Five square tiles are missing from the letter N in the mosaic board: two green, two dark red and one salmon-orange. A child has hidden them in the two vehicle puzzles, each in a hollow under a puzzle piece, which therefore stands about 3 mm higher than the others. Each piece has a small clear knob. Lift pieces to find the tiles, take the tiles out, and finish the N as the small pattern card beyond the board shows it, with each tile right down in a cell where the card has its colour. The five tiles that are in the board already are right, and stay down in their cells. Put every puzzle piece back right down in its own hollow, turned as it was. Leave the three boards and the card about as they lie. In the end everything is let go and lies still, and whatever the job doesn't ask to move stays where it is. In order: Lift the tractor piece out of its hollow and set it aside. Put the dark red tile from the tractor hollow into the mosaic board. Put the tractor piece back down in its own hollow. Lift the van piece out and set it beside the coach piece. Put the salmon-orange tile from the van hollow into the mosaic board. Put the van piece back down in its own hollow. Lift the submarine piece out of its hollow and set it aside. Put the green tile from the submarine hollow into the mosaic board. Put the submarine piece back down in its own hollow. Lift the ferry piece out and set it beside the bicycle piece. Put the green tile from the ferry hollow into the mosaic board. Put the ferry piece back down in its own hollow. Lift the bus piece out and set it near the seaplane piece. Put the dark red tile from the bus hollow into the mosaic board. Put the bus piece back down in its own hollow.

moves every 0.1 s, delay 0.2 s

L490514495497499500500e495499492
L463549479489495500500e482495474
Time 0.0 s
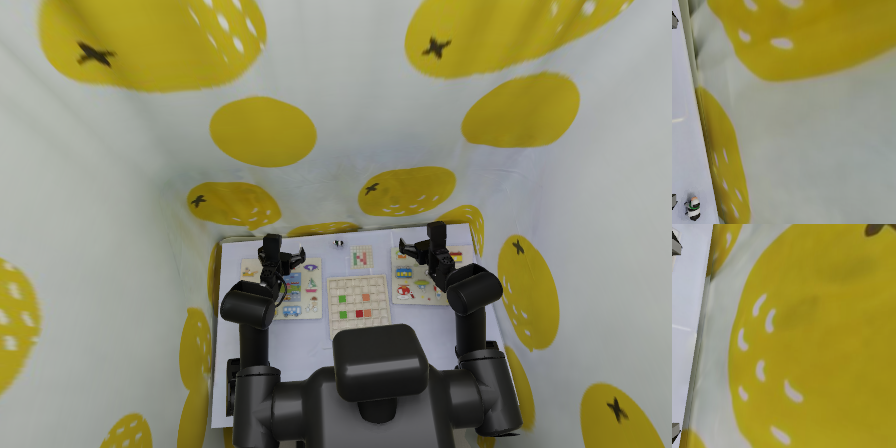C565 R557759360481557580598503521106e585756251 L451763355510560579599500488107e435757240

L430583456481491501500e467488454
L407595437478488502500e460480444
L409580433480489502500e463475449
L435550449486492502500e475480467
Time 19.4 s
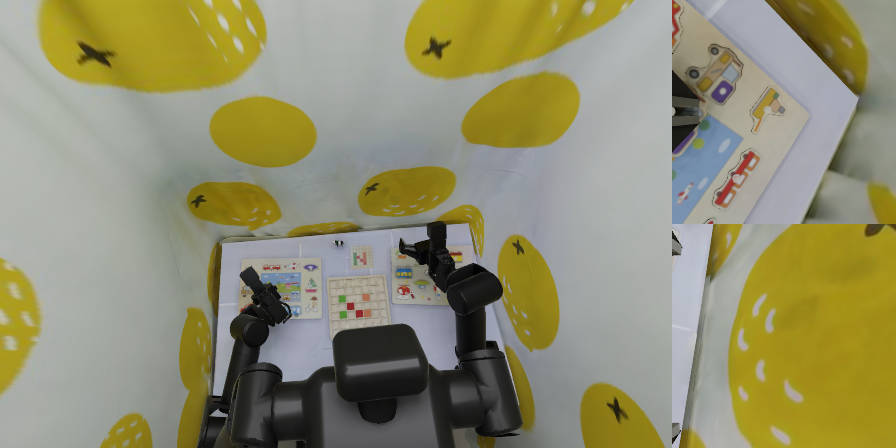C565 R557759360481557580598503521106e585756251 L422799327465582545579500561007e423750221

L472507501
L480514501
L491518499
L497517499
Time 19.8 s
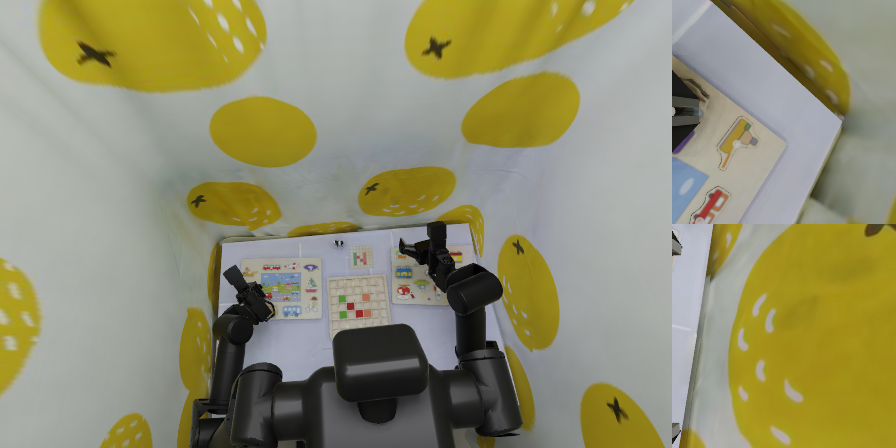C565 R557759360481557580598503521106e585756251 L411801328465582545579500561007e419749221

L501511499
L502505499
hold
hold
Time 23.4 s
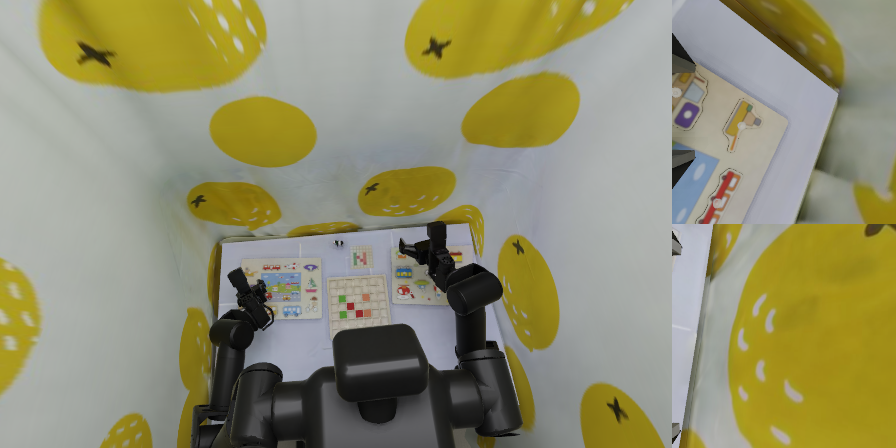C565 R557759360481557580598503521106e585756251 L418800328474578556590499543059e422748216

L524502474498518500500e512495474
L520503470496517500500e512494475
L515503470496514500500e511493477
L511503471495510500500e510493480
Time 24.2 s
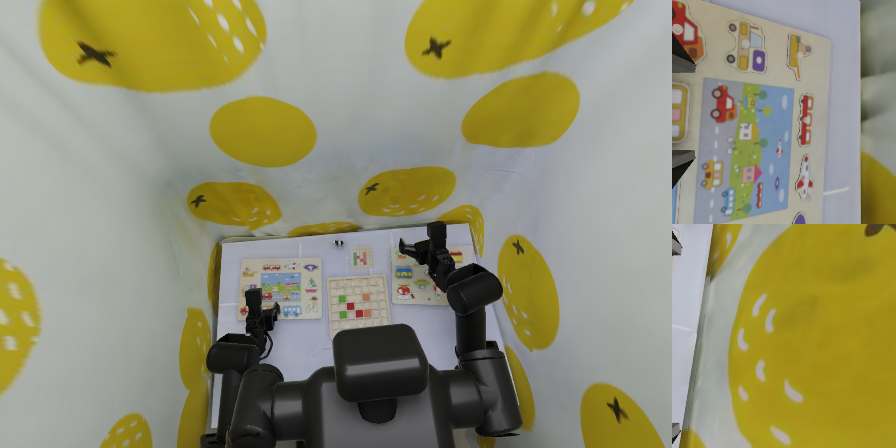C565 R557759360481557580598503521106e585756251 L431801310497582558600500505059e429744201

hold
hold
hold
L500506499500500500474
L500512499500500500474
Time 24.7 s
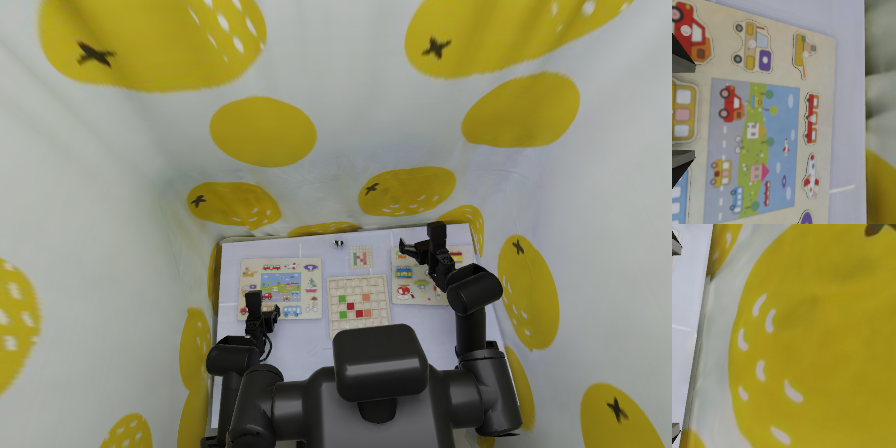C565 R557759360481557580598503521106e585756251 L431801310497582557600500505059e429744200

L500516498499501500470
L501515498499501500484
L501509499500500500485
L501505499500500500492
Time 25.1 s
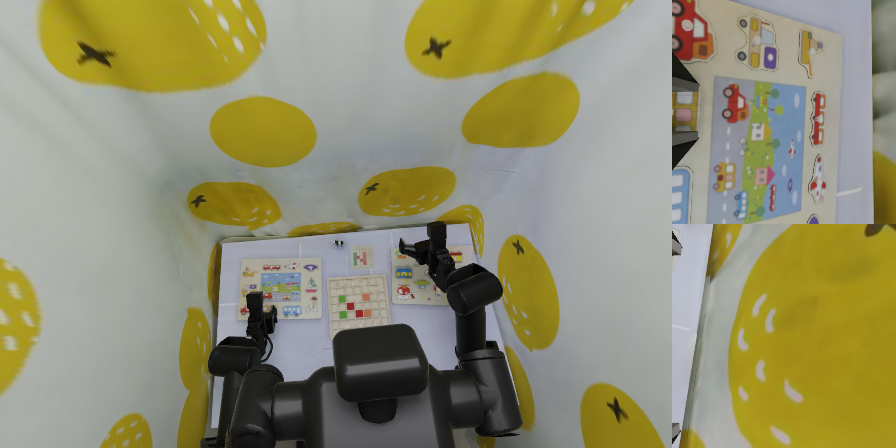C565 R557759360481557580598503521106e585756251 L430805310497582557600501505024e429743200

L500502499500500500484
L500501499500500500488
L500501500500500500493
L501500500
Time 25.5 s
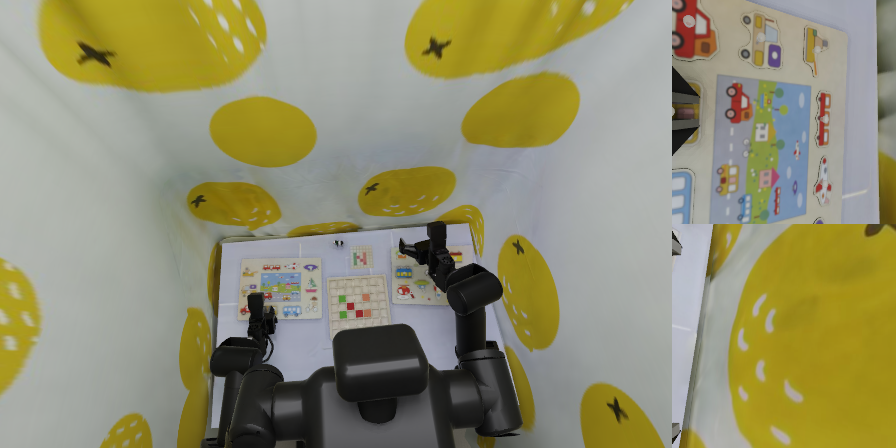C565 R557759360481557580598503521106e585756251 L431807310496582558600501505007e429743200

L501500500
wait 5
L500494500500500500495
L500487500500500500495
L500480507500500500495
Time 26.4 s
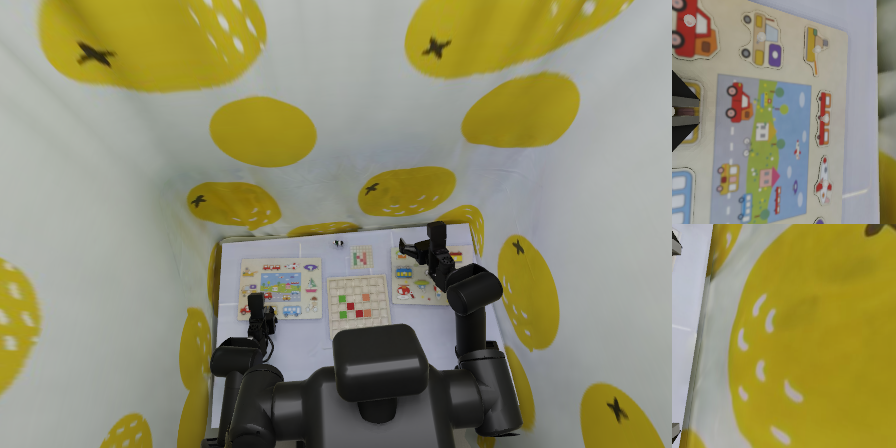C565 R557759360481557580598503521106e585756251 L431806309497582557600501505007e429744200

L501478513500500500505
L503484526
L506493535
L508501535e495514535
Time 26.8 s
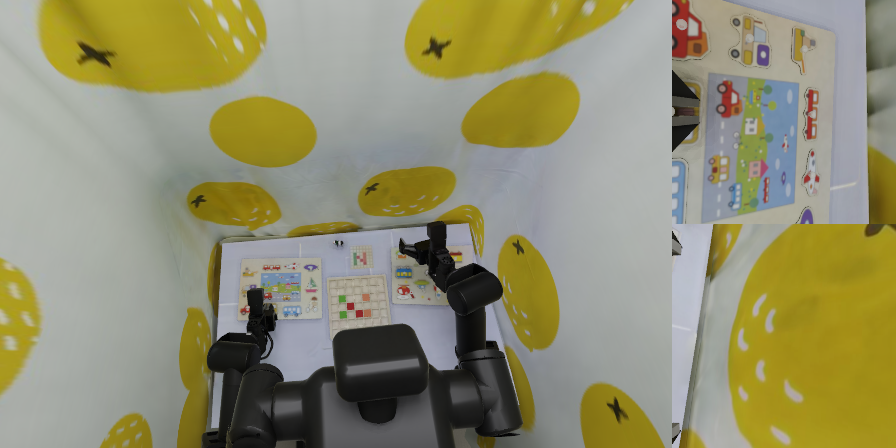C565 R557759360481557580598503521106e585756251 L432800313497583556600501505007e429747206

L508504531e493509530
L503510518
L502513509
L500510502
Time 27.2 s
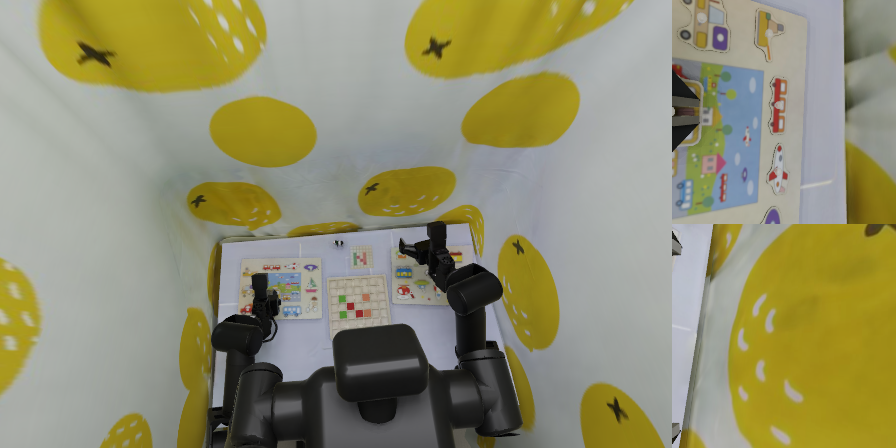C565 R557759360481557580598503521106e585756251 L434801325497582557600501505007e429751215

L500503501
hold
hold
hold
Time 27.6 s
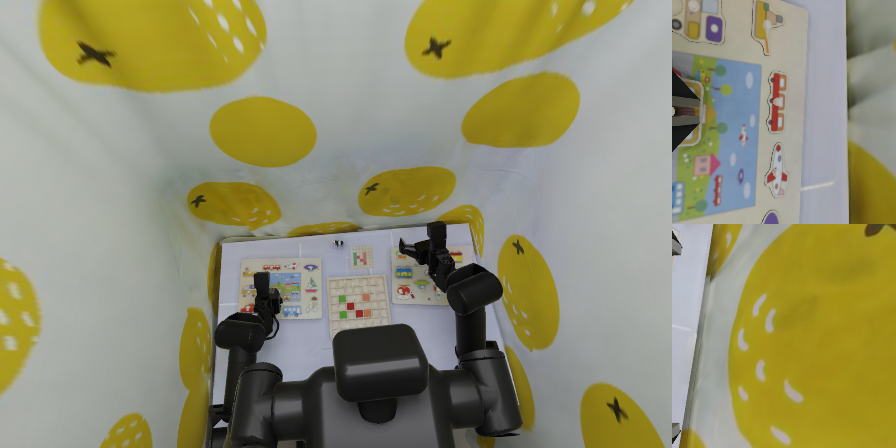C565 R557759360481557580598503521106e585756251 L434804325497582557600501505007e428751217

hold
L500503500
L500506500
L500507499
L500506498
L500505499
L500504499
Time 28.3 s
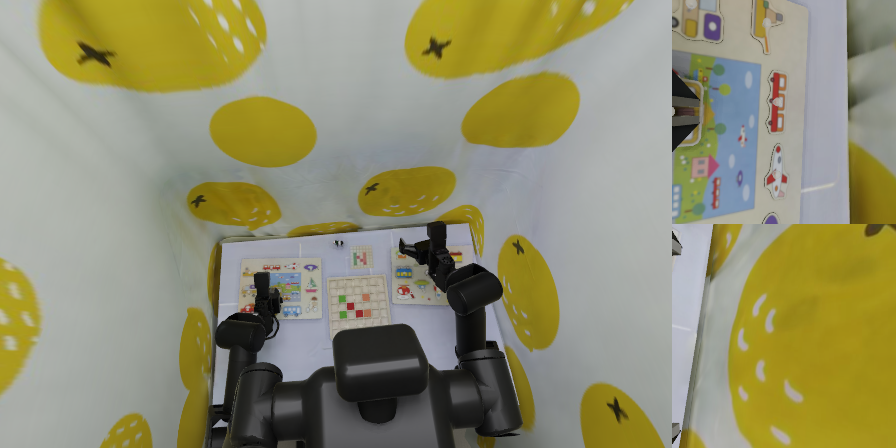C565 R557759360481557580598503521106e585756251 L434806325497582557600501505007e428751217

L500502499500500500515
L500500499500500500515
L500500499500500500511
L500500499
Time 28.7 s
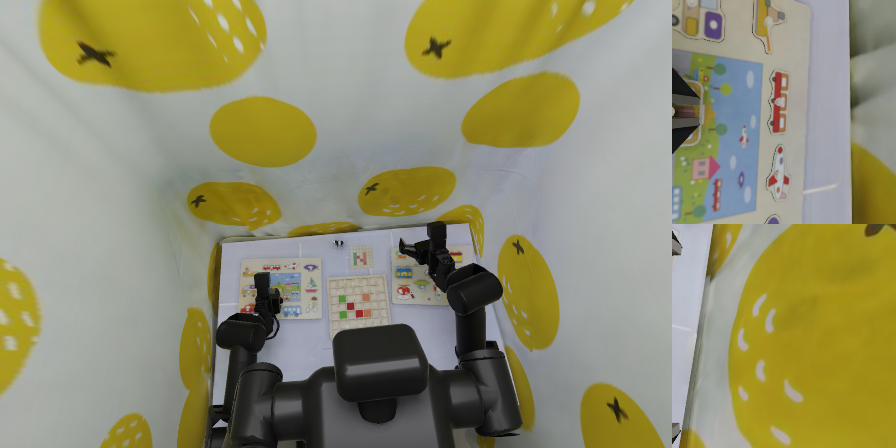C565 R557759360481557580598503521106e585756251 L434806326497582557600500505019e428751216

L500494498500500500511
L500488498500500500511
L497486491500500500522
L495487485500499500516e493492486
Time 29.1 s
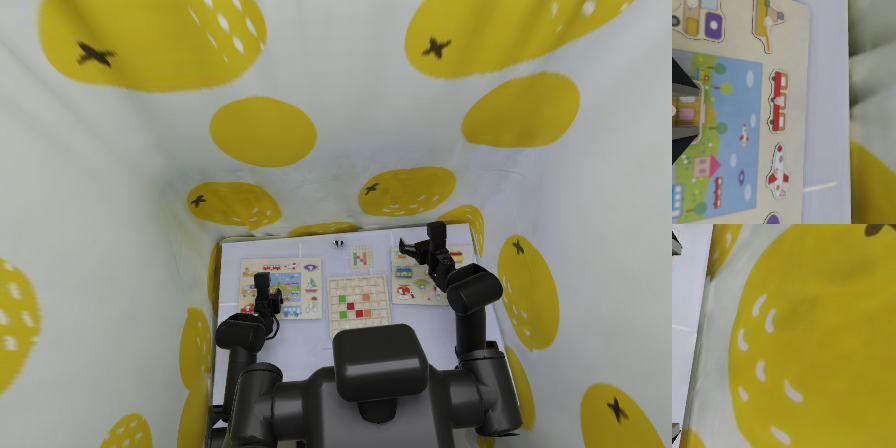C565 R557759360481557580598503521106e585756251 L435804325497582557600500504029e427750215

L492494473499499500520e490485473
L489498466500500501513
L491501469499500501512
L493502476499500501507
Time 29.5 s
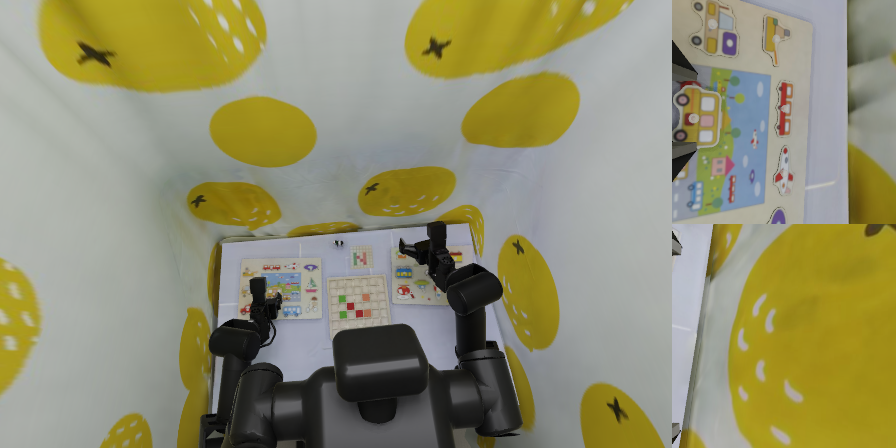C565 R557759360481557580598503521106e585756251 L432800317497582558600500505053e425747209

L497500489
L499501494
hold
hold
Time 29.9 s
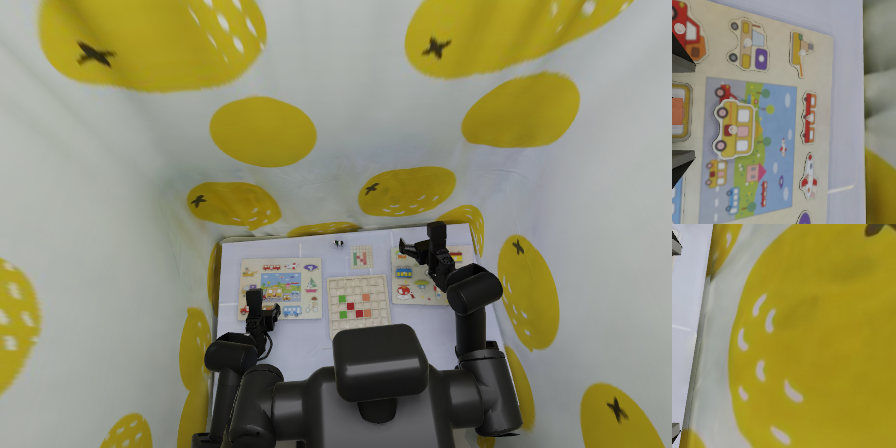C565 R557759360481557580598503521106e585756251 L431801311497582557600501505059e424742202

hold
L499504500501500500492
L499508499502501500492
L501516497502502500478
L502521496503503500483
L502520496502502499486
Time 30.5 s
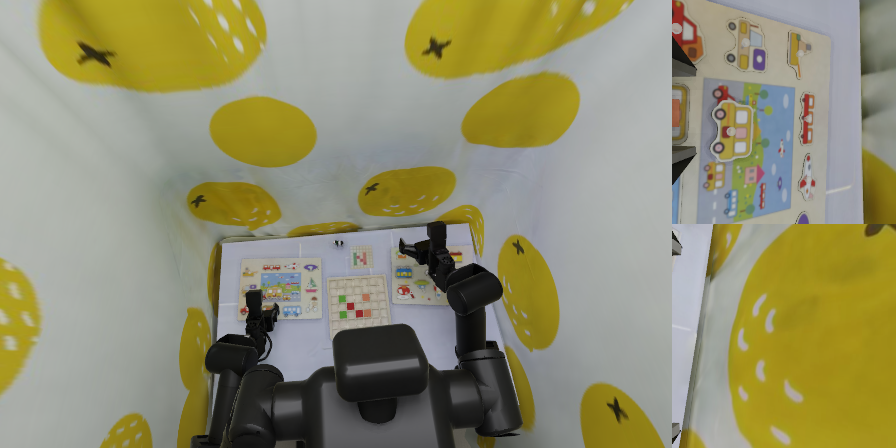C565 R557759360481557580598503521106e585756251 L430804312497579561600501503043e423741200

L501516495499501500495
L500508498
L501502500
L500500501500499500483
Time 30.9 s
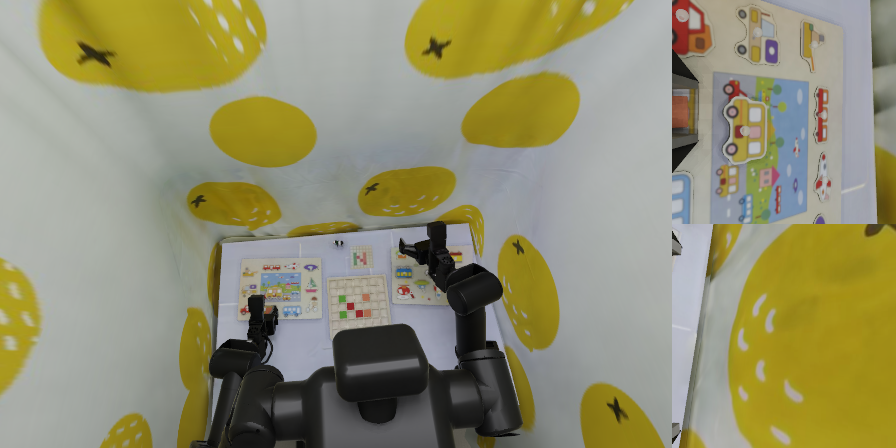C565 R557759360481557580598503521106e585756251 L431809310498579561600501502035e422739199

L500500500500499500483
L500500500500500500488
L499501500500500500495
L500501500500500500495
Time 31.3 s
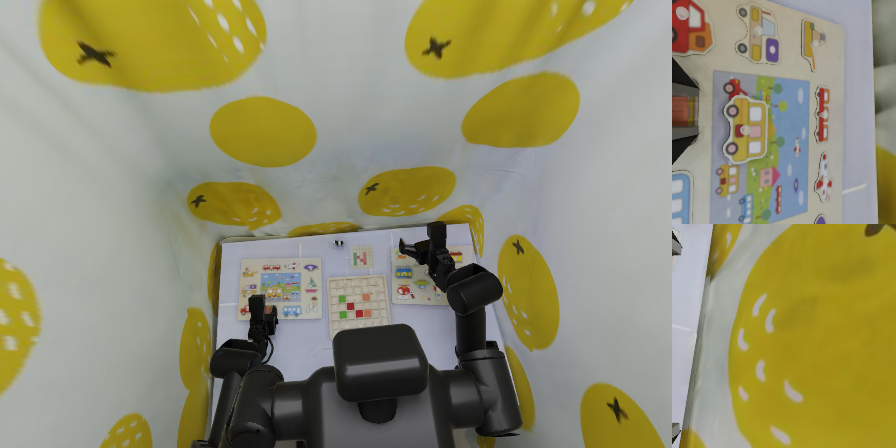C565 R557759360481557580598503521106e585756251 L431809311498579561600501502024e422740199

L500501499500500500495
L500500499500500500505
hold
hold
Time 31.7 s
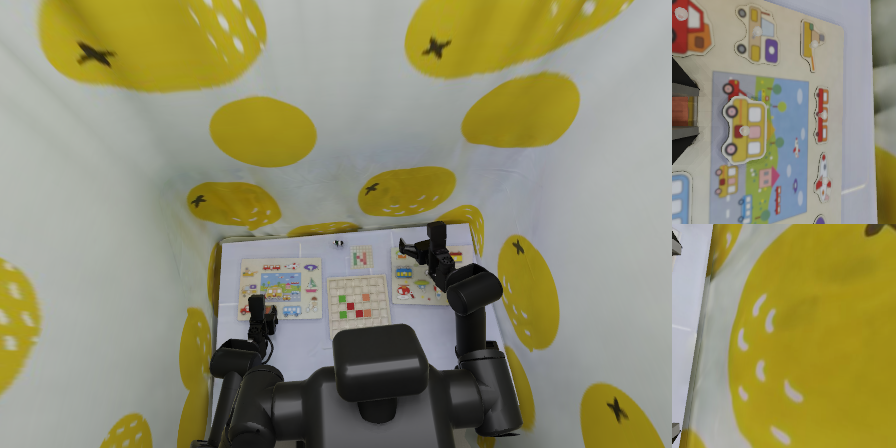C565 R557759360481557580598503521106e585756251 L431809311498579561600501502024e422740199

hold
L500493500
L500486500
L504480501
L509478500
L522486501498500499500
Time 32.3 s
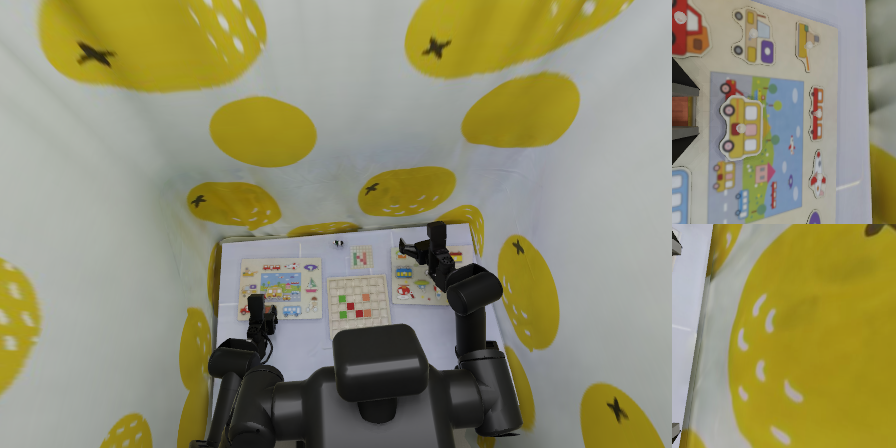C565 R557759360481557580598503521106e585756251 L431804310498579561600501502024e423740199

L531494503498500498500
L551498505497500497500
L564499504496499497500
L576497507496500496500
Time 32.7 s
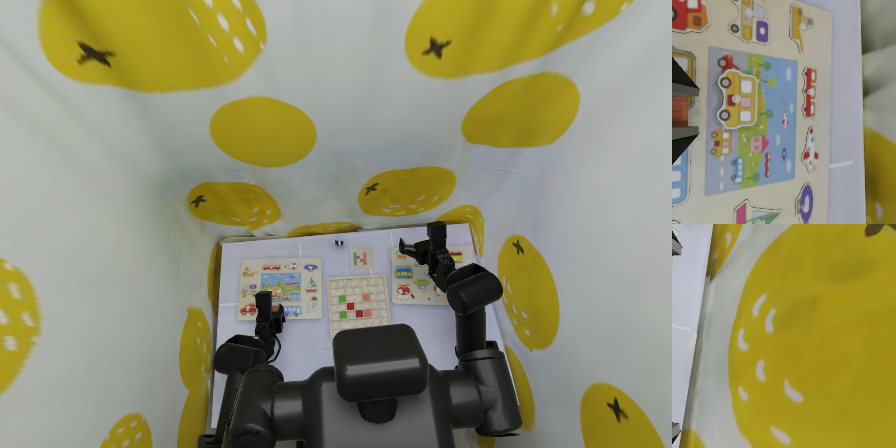C565 R557759360481557580598503521106e585756251 L446802310498582557600500503024e433746203

L579497507495501496500
L580497508495501496500e545520529
L579498507495500496500e542514528
L578500506495500496500
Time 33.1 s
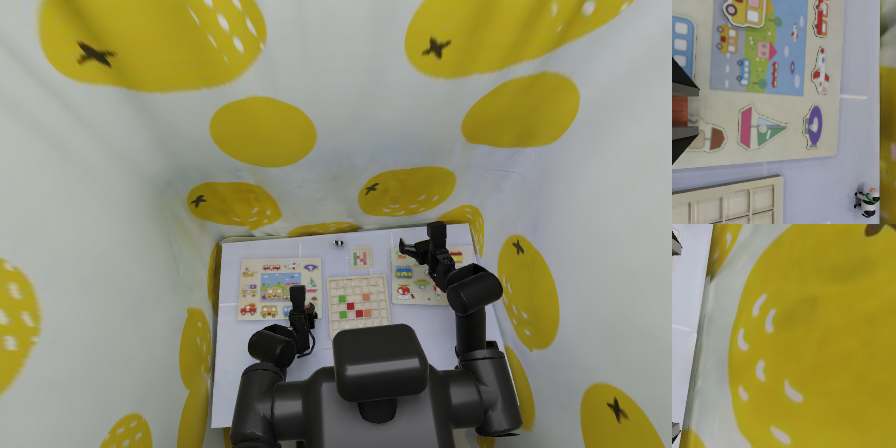C565 R557759360481557580598503521106e585756251 L472801312501586551600496504024e448754211

L580499505495501496500
L574499504495501497500
L567500504496501498500
L552501504497501498500
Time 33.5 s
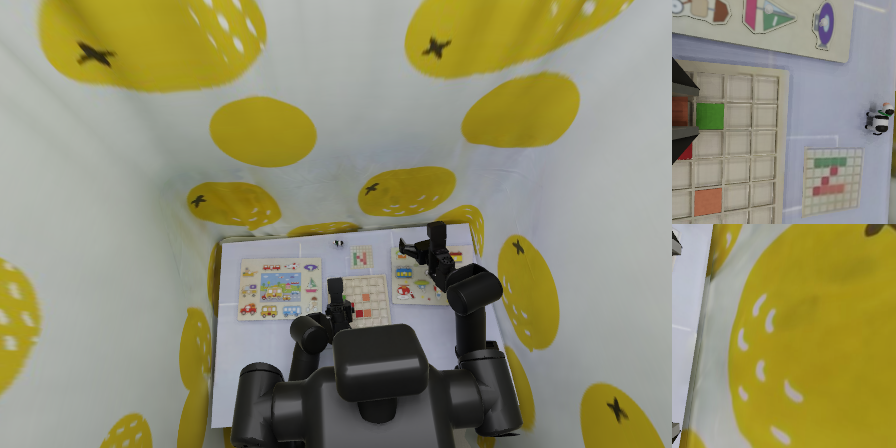C565 R557759360481557580598503521106e585756251 L505802314505590543599492506024e460758224

L538502503e499503528
L520508502499501500500e493502520
L510513501
L503509501
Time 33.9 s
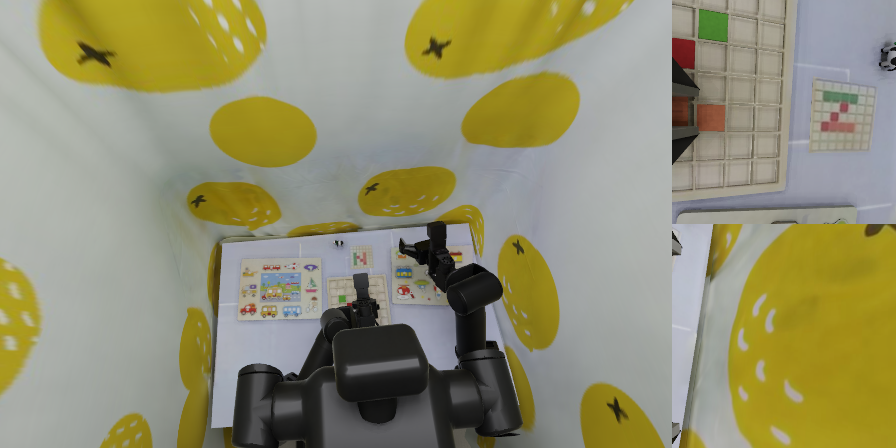C565 R557759360481557580598503521106e585756251 L518803314507591541599490506024e460759232

L501502501
Le496500504
Le496500504
hold
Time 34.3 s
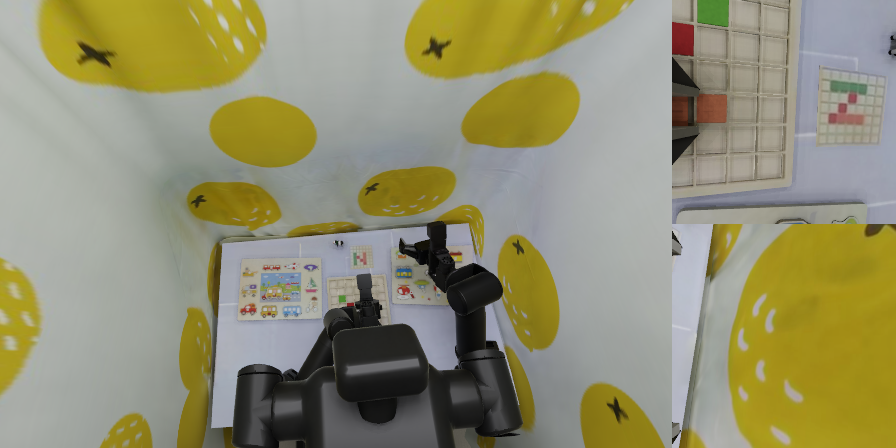C565 R557759360481557580598503521106e585756251 L519805315507591541599490505024e459759234

hold
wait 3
L500504500
L500507500
L500507500
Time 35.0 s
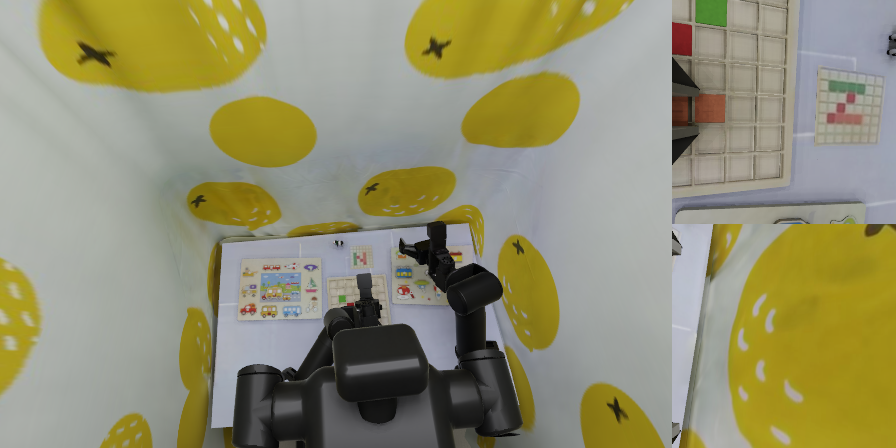C565 R557759360481557580598503521106e585756251 L519806315506591541599491505024e458760235

L500506500e486501511
L499503501e483501513
L497501502
L498500502
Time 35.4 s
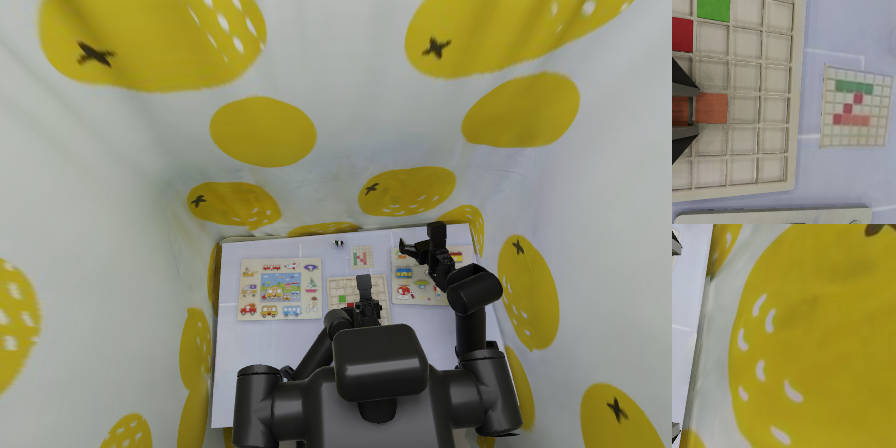C565 R557759360481557580598503521106e585756251 L519808315507591541599490505024e455760237

L498500502
L499500502e492500508
Le492500508
hold
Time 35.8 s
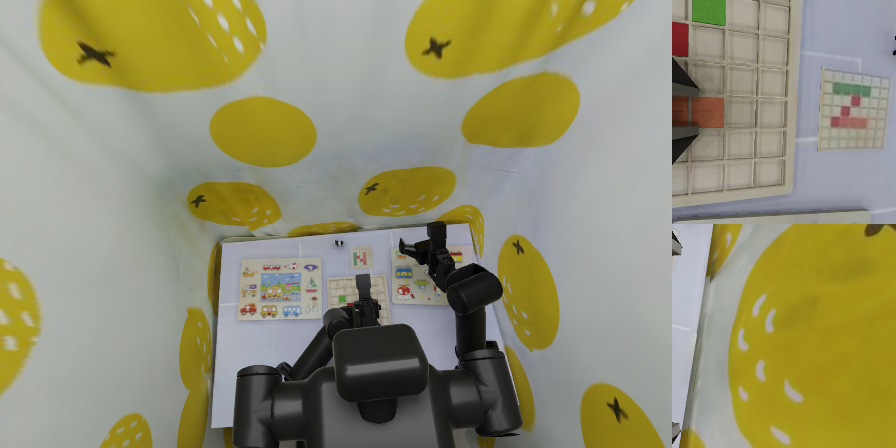C565 R557759360481557580598503521106e585756251 L518808315507591540599490506024e453760239

hold
hold
hold
L499500500500499500514
L499499500500500500512
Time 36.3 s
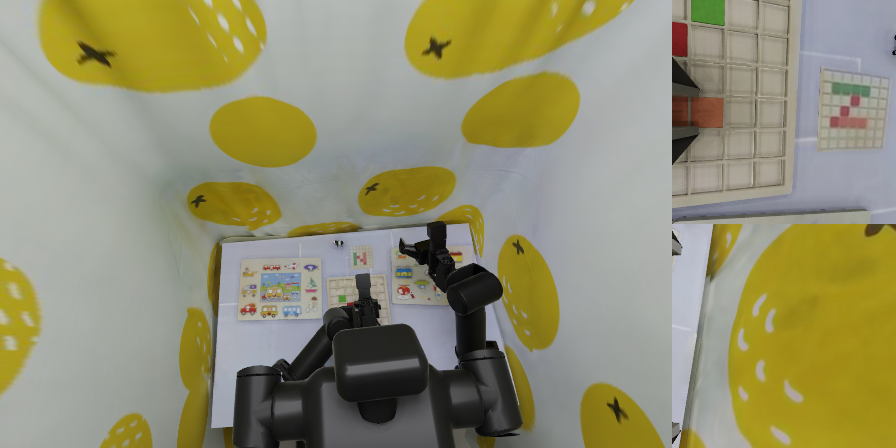C565 R557759360481557580598503521106e585756251 L518808315507591541599491505024e451760240

L500499500500500500509
Le493499508
L500493500500500500513e492499509
L500487501500501501513
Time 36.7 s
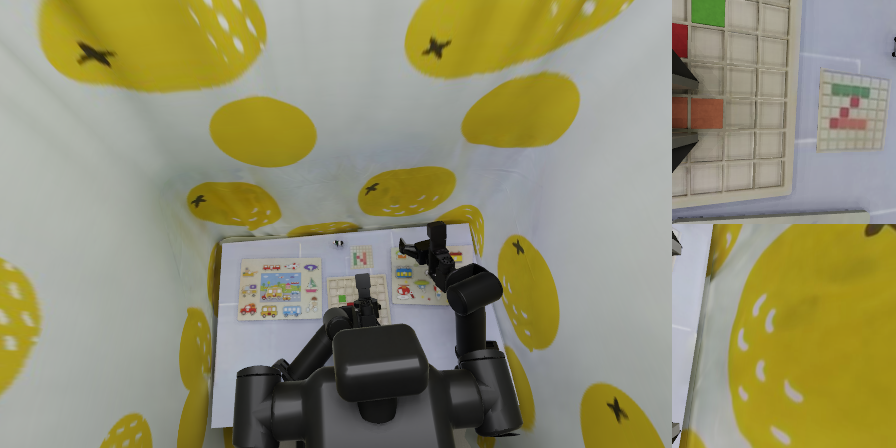C565 R557759360481557580598503521106e585756251 L518808315507591540599490506035e451760241

L502483501500500500521
L502484501501500499515
L501490500501500499509e496499504
L500496499e495499504
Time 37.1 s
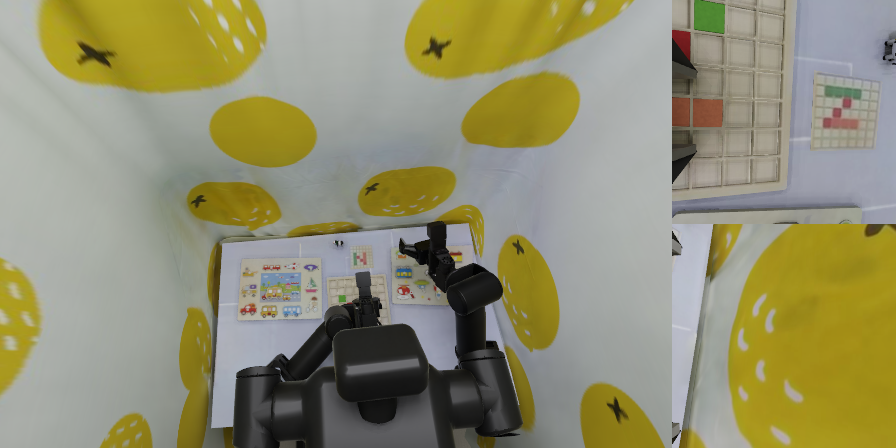C565 R557759360481557580598503521106e585756251 L518802316506591541599491506057e449759243

hold
hold
hold
hold
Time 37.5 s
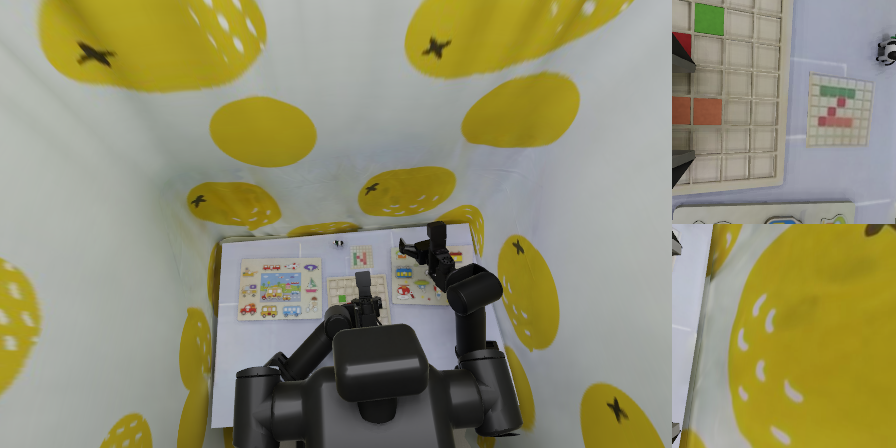C565 R557759360481557580598503521106e585756251 L518801315506591541599490506059e448759244

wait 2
L494500501500499500500
L487500502500498501500
L468501504501494502500
L455501505502490502500
L440501506503487503500
L433500506503486504500
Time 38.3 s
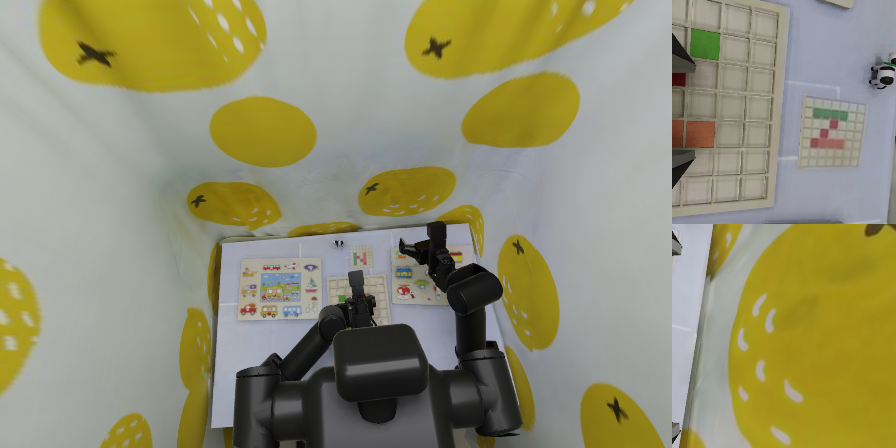C565 R557759360481557580598503521106e585756251 L507801317501590543599492513059e442758241

L428501507503486504500
L428500507504486504500
L428500507504485504500e480490474
L429501506503485504500e486491474
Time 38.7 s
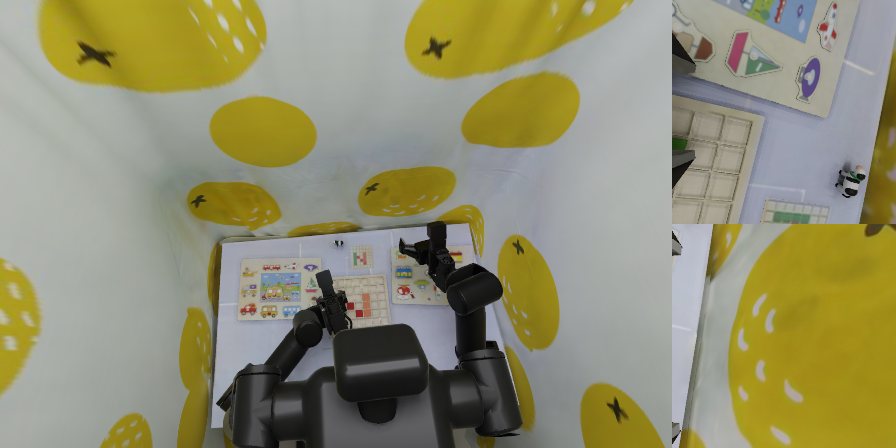C565 R557759360481557580598503521106e585756251 L479801320488588546595496532059e430755233

L428501505502485504500
L427500507503485504500
L436500506503487503500
L444502504503489503500e496495487
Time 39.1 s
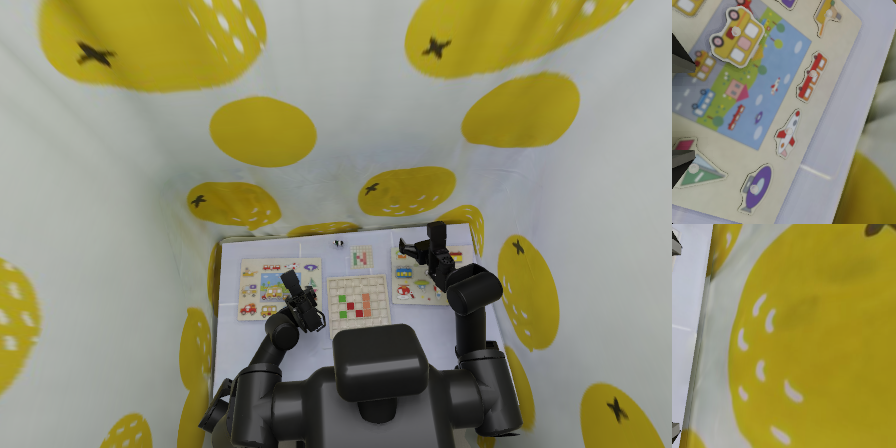C565 R557759360481557580598503521106e585756251 L448800324472584546585499553059e423751225

L461502502502492503500e503499490
L475502500500495502500
L490501500
L496501500
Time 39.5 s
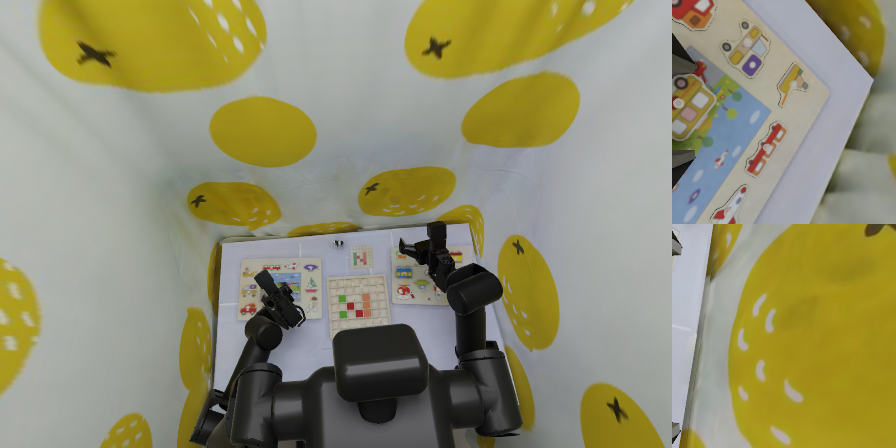C565 R557759360481557580598503521106e585756251 L434800325465582545579501561059e420749222

hold
hold
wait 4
L500507500500500500474
L500512501500500500474
